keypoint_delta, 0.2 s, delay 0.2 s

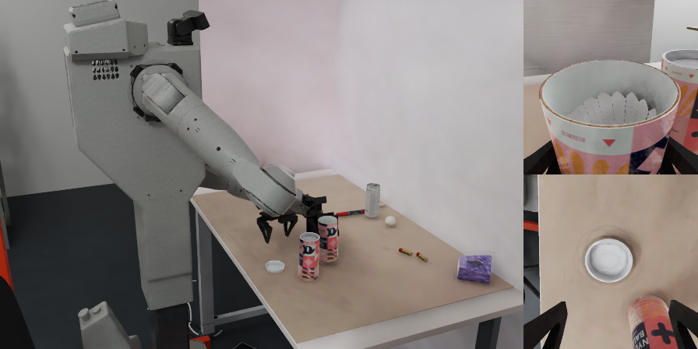R 52 822 1638, -1 100 2, 84 0 55, 81. L 229 832 1676, 21 6 -98, -98 6 -21, 67. Camera 941, 0 34 94, 100 0 0

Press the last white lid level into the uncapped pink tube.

R496524494496500498506500499 L504504479507497502494503499
